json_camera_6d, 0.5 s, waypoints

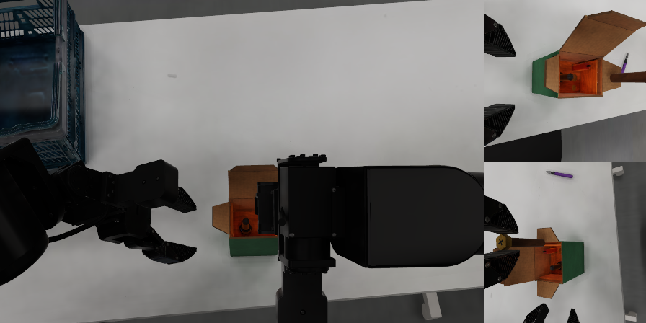R 57 54 707, 0 3 100, -100 1 0, 20. L -87 105 833, 57 29 76, 4 92 -38, 60. Camera 905, 0 -39 -92
{"right": {"position": [0.057, 0.054, 0.707], "rotation": [0.011, 0.999, -0.035, -1.000, 0.012, 0.003], "gripper": 0.020}, "left": {"position": [-0.087, 0.105, 0.833], "rotation": [0.818, -0.248, -0.520, 0.037, 0.923, -0.382], "gripper": 0.060}}

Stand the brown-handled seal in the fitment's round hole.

{"right": {"position": [0.055, 0.054, 0.712], "rotation": [0.017, 0.999, -0.035, -1.000, 0.017, 0.010], "gripper": 0.000}, "left": {"position": [-0.087, 0.105, 0.833], "rotation": [0.817, -0.248, -0.520, 0.038, 0.924, -0.382], "gripper": 0.060}}
